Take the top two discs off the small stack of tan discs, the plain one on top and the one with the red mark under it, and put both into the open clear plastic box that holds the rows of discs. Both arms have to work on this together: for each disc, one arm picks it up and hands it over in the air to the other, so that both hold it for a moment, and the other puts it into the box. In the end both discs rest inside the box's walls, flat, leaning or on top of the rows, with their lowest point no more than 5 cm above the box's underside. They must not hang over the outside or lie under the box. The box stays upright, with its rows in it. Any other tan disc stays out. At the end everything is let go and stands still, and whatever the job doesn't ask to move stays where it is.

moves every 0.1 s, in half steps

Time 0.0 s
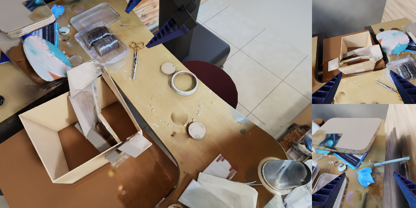C564 R398605427449559438424501564104e481568514 L487575329427559466456497590103e578560393

R515500487501500499460 L507518510504488496470
R530498470500500497460 L513534518510478493470
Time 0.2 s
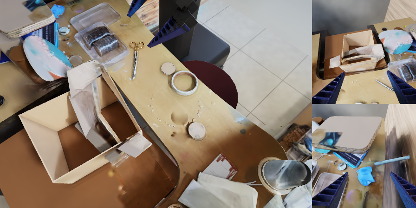C564 R400605426449560439424501565082e481568513 L488577329430561463450496587084e577561395

R545496454498498491460e489502491 L515548532516472491482
R546498453499498487460e472500496 L519554534518466490500
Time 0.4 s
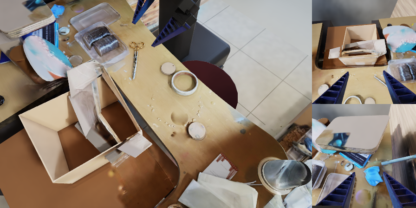C564 R405605422451562438424505565053e481568511 L491583331437566459440493580074e575563399

R545498454502496487462 L518556538518466490500
R547496450501496486477 L516556536518466490500
